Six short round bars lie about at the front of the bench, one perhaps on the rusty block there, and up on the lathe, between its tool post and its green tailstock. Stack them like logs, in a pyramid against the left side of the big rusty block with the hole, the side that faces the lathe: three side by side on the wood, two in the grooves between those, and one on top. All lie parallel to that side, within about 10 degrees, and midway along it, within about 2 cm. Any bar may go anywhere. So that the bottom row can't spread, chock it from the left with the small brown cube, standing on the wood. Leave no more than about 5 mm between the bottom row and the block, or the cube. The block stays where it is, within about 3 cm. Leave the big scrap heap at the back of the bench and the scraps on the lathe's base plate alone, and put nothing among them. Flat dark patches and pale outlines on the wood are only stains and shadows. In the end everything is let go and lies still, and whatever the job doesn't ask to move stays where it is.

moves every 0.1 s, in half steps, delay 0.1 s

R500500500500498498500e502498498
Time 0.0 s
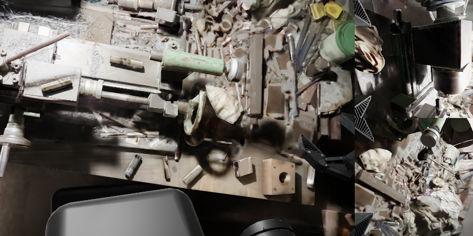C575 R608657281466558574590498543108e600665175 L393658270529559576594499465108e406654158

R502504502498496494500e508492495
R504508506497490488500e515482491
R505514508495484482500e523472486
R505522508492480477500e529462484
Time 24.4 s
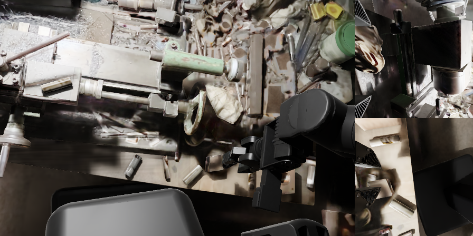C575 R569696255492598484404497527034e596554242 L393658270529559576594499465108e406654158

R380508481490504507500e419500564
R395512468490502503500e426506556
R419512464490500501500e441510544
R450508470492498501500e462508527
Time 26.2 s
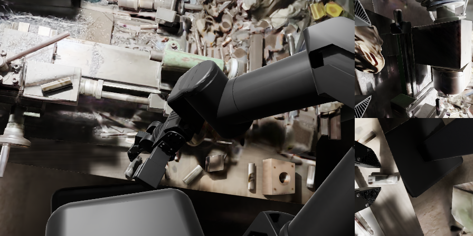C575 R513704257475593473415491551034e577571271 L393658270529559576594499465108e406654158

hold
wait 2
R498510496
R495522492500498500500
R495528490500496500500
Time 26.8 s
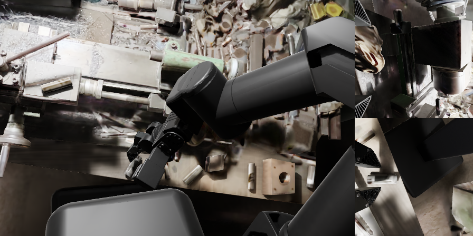C575 R512705257475593473415491551034e577572272 L393658270529559576594499465108e406654158

R495526492500494500500e501530518
R495526492e507534518
R491526491
R493520492
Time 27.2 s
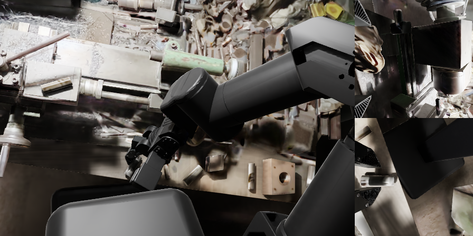C575 R511711255475593473413491549034e576578276 L393658270529559576594499465108e406654158

R496514494
R496512498e509518507
R498506500500500500466e512516503
R498502498500500502466
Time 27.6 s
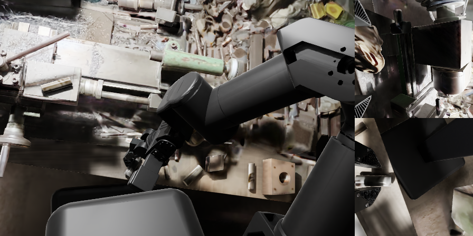C575 R511713254475593473413492549030e576581277 L393658270529559576594499465108e406654158

R500500500500500500475
R500500500500500500482
R500500500500500500482
R500500500500500500482
R507480508
R511460513
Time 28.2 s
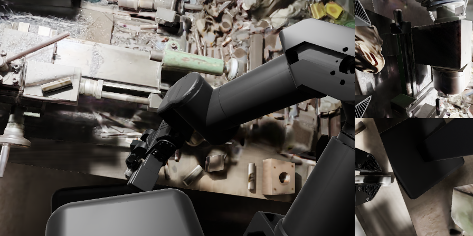C575 R511713254475593472413492549019e577581276 L393658270529559576594499465108e406654158

R531436516502494498490
R553422512500486496490
R569418509502478494490
R575424506501472492490
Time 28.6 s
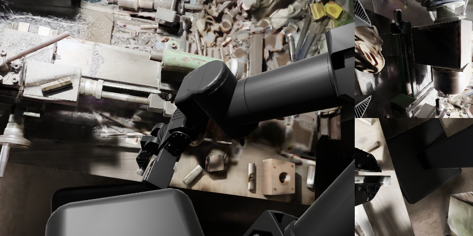C575 R521698255481593469408495540019e586571267 L393658270529559576594499465108e406654158

R578426502499470490490
R579428504501472490490
R579428504501472490490
R578428502501470490490
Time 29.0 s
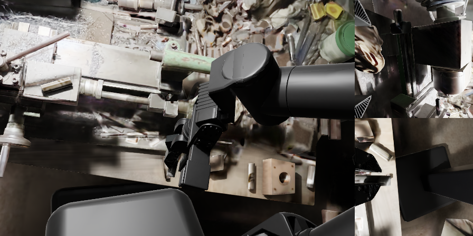C575 R535686254495594465402502521019e594563257 L393658270529559576594499465108e406654158

R577430504502478494490
R576430502502488498490
R544458505
R513484507
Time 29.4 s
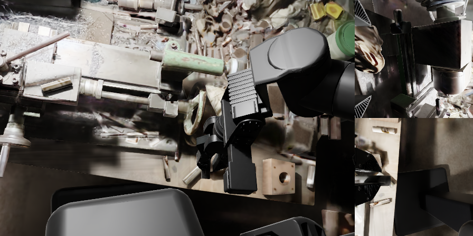C575 R550673253504593465400506507019e601559245 L393658270529559576594499465108e406654158

hold
hold
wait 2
R506506504e504506502
R525522512e522522504
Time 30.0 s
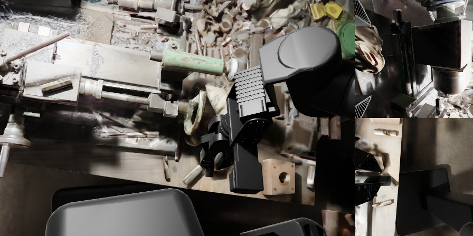C575 R551672254503594465400506507019e603560243 L393658270529559576594499465108e406654158

R552546520502500502490e546546503
R572568521502502504490e564566499
R585588512e572582493
R594602495e571590487
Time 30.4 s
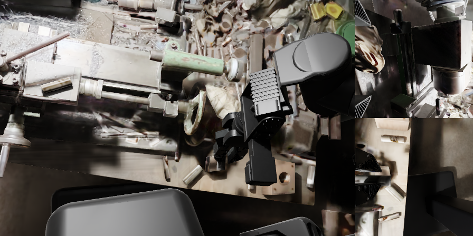C575 R563682259503595468400505506019e612569243 L393658270529559576594499465108e406654158

R592608475e565592479
R583602462494502498490e554584476
R563582459494502498490e539570479
R538552467e523542484
